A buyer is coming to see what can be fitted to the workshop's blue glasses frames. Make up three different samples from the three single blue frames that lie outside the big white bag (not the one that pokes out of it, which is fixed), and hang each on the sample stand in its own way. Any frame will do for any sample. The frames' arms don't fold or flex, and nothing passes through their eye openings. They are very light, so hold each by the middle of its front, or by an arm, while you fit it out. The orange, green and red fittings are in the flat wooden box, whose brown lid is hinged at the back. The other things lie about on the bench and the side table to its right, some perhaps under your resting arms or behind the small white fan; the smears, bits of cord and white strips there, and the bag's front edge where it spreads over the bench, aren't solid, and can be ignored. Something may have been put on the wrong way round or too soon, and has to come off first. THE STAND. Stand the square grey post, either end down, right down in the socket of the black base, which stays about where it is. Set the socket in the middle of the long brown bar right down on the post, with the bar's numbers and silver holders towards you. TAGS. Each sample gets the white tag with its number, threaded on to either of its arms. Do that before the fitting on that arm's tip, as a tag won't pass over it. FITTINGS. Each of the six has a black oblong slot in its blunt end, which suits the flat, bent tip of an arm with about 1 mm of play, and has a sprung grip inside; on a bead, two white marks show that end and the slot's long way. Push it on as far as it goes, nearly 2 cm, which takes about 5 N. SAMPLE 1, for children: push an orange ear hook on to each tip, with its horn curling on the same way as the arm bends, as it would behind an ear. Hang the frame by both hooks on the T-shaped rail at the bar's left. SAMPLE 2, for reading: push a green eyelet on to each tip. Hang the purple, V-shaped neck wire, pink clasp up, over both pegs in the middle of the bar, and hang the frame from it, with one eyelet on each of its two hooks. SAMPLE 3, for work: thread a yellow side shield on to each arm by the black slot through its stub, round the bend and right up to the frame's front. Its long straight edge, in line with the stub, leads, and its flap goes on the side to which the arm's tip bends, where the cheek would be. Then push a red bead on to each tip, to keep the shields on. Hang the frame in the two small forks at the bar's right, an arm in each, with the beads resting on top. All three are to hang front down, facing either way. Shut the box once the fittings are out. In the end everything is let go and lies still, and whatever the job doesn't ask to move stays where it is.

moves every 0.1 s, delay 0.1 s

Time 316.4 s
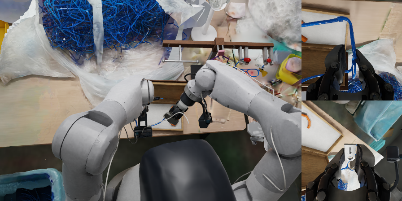C571 R517741308453579461453440435020e588654276 L484753317493600499401493487017e464635267

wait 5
R499504497
R498506496500501501490
R496509495497505505490
R494510494493508508490
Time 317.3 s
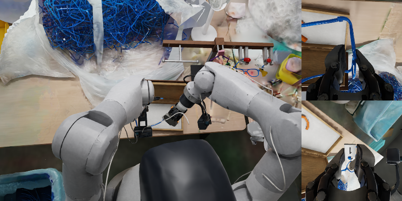C571 R516742307451578461454439436020e588654276 L484753317493600499401493487017e465635267

R494509493490511509490
R494507494489512509490
R494506494489512509490
R493506494489511509490
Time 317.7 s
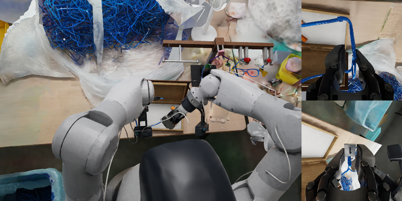C571 R514745305438567460454427449020e593658278 L484753317493600499401493487017e465635267

R492506494492508507490
R492506496495505505490
R492504496496504503490
R495502498498503502490
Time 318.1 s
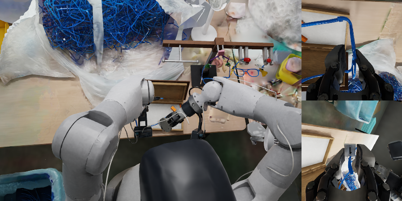C571 R510747303427556461457418463020e597662281 L484753317493600499401493487017e465635267

R496501499498502502490
R496501499498502502490
R495502499498502502490
R495501498498502502490
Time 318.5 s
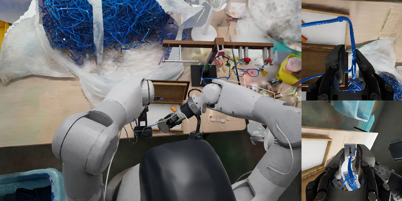C571 R508748302424553462457416467020e597664282 L484753317493600499401493487017e465635267

R494501498498502502490
R496501498498502502490
R498501499
hold
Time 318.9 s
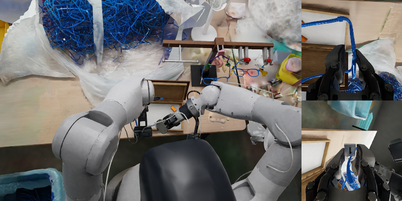C571 R506748301422550462459414471020e597665282 L484753317493600499401493487017e465635267

hold
hold
R500500500500500500517
R501499501500500500517
R512492506500500500513
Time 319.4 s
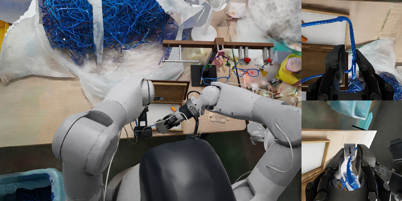C571 R506749301422549462459413471027e598665282 L484753317493600499401493487017e465635267

R523485512
R525487519503501497500
R523492520504500494500
R516501519507499491500 L486499505504498497490
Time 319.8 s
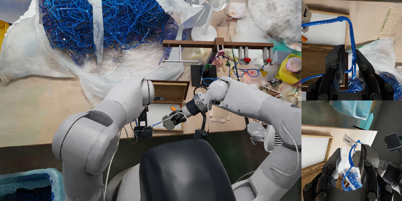C571 R514745305423552462457415470035e601664280 L484753317493600499401493487017e464635267

R510510519509499488500 L472498511508495494490
R505510513507498490500 L471497509507494495490
R505511515507498488500 L476496509508494495490e469494493
R507515519509498485500 L476495512511493493490e465494491
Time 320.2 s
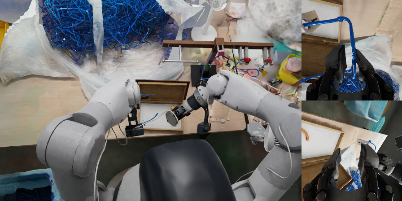C571 R518748310433566466446425461035e596660279 L476753321499600508402501481017e456633265

R507515521511497484500 L481494511512491492490
R508515520511497484500 L486493510512490493490
R507515520511497484500 L496492508511490494490
R508516520510497483500 L503491506511490494490
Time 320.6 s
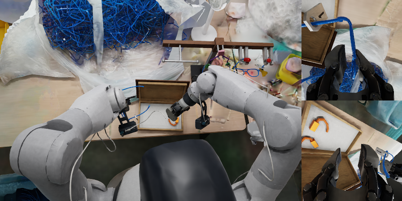C571 R520755317449582473435443450035e587657280 L470751325507597524405514472017e447631261

R508515520510497483500 L516490504512491494490
R507514520510497485500e476499502 L524490502511491495490
R504508513506498491500e487500501 L518494500506496497490e499499497
R502508511506498492500 L507498499e495500500
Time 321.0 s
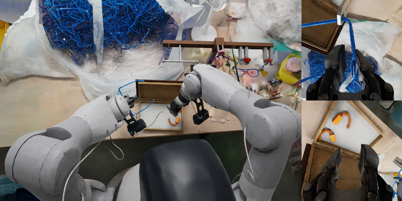C571 R524762325472595484426469441035e574655280 L475747328509590542412528461017e446629257

R504510513507498490500
R504509512506498490500
R503505508504499494500
R502504506503499495500
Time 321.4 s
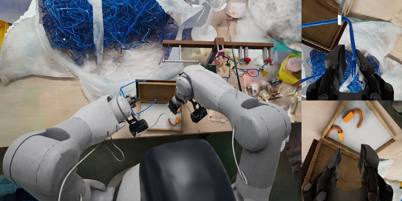C571 R525766329484598491425483437035e568656281 L476746328510590543412529461017e445629257

R503504507503500495500
R502504507503499495500
R503504507503499495500
R502504507503499496500e500503503
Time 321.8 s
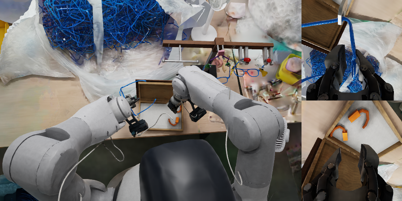C571 R526768331491599495424490435035e564656281 L476746328510590543412529461017e445629257

R502503506503499496500e503504504
R499503504502500497500
R499502504502500498500
R500501503
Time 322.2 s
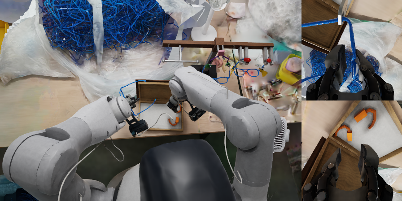C571 R527769333497600498424496435035e564657282 L476746328510590543412528461017e445629257

R500499502
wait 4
R499512502501499499491
R499523503501499499491
R500526500499500500494
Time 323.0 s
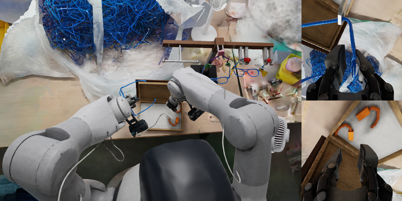C571 R526771334498600500425498434032e563658282 L476746328510590543412528461017e445629257

R500521501e505514512
R500515501500500499500e507511510
R497512499
R497510499
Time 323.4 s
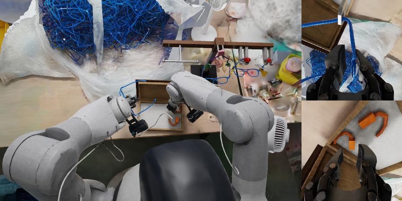C571 R526780334499600500425499434027e563664287 L476746328510590543412528461017e445629257

R499508500
R500507500
R501507501e507506505
R501507500e508506505
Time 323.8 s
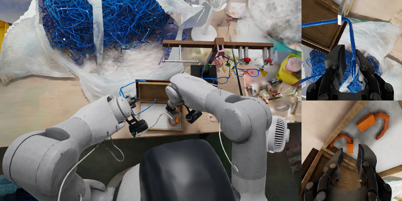C571 R526783334499600500425499434026e563666289 L476746328510590543412528461017e445629257

R498506499
R499506499
R499503500
hold
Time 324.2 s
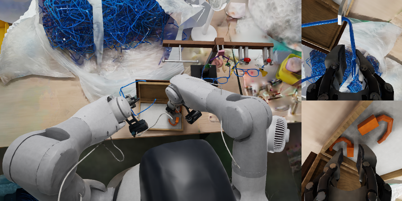C571 R526785334499600500425499434026e564668290 L476746328510590543412528461017e445629257

hold
hold
R500500501500500501473
R500500500500500501473
R501500500500500500486
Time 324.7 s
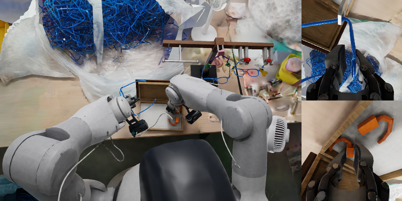C571 R526785334498600500425498434013e564668290 L476746328510590543412528461017e445629257

R501500500500500500488
R501500500500500500488
R501500500500500500488
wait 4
R499490499
R497480498
R496469497
